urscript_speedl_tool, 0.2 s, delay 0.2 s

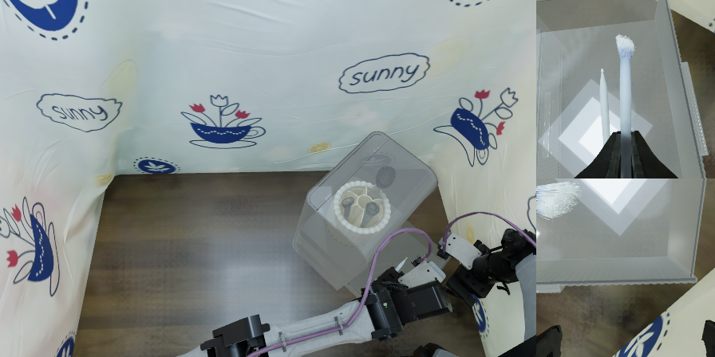R 464 817 156, -8 100 6, 71 1 71, 89. L 329 813 139, 49 75 44, 63 4 -77, 6. Camera 938, 2 89 45, 100 -2 0

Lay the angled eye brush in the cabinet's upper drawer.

speedl(in_tool([0.000, 0.000, 0.000, 0.00, 0.00, 0.00]), a=5) # right
rq_move(0) # right
speedl(in_tool([-0.032, 0.002, 0.032, -0.02, -0.01, 0.00]), a=5) # left
rq_move(255) # left
